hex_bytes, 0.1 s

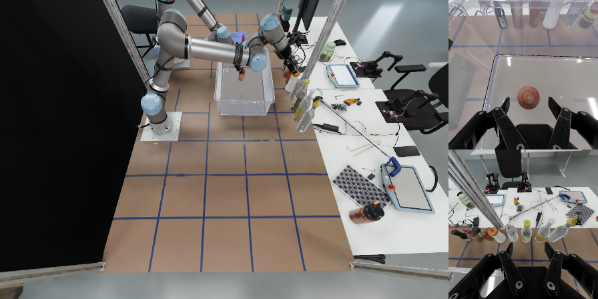R 388 663 904, 64 77 0, 1 0 -100, 75. L 120 900 1222, 46 89 0, 0 0 -100, 85. Camera 995, -1 87 49, 100 1 0

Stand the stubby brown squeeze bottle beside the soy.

80080080080080080024180080281C800800800092
